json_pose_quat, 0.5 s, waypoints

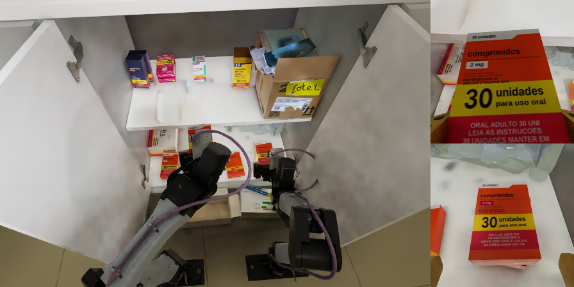R 365 -214 96, 85 0 -53, 0 -100 0, 94. L 293 54 334, 87 4 -49, 5 -100 1, 76. Camera -97 34 938, 57 -3 -82, -7 -100 -1
{"right": {"position": [0.365, -0.214, 0.096], "rotation": [0.001, -0.874, -0.002, -0.486], "gripper": 0.094}, "left": {"position": [0.293, 0.054, 0.334], "rotation": [0.008, -0.863, -0.027, -0.504], "gripper": 0.076}}

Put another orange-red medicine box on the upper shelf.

{"left": {"position": [0.287, 0.051, 0.358], "rotation": [0.007, -0.871, 0.001, -0.492], "gripper": 0.074}}
